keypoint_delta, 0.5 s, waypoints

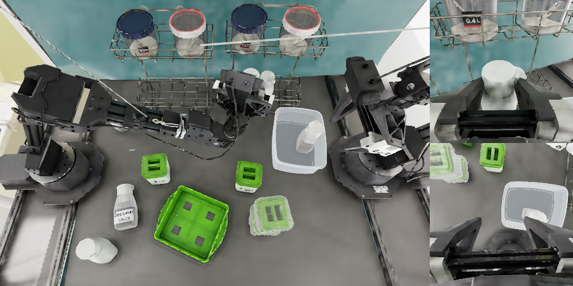R 256 433 243, -42 91 -1, 0 1 100, 62. L 90 484 438, 34 14 93, 94 -1 -34, 39. Camera 701, -1 89 45, 100 1 0

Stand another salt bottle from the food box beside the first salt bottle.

R500500500500500495500500504 L499529555461499519482495499
